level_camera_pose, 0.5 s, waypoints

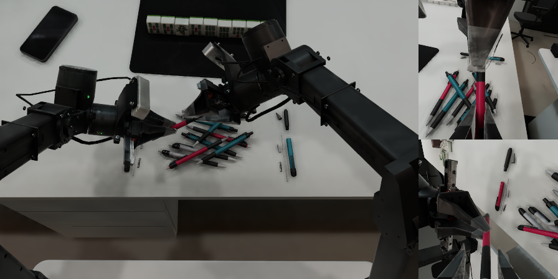R -21 697 328, -81 58 -12, 57 81 11, 33. L -73 728 316, 94 34 3, 9 -15 -99, 9. Camera 850, 0 93 37, 100 0 0
R495674332419558488557581511033 L482682329594534503509485401009

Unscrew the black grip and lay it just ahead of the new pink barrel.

R495674331419557487557582510034 L482682329594533503508486401000
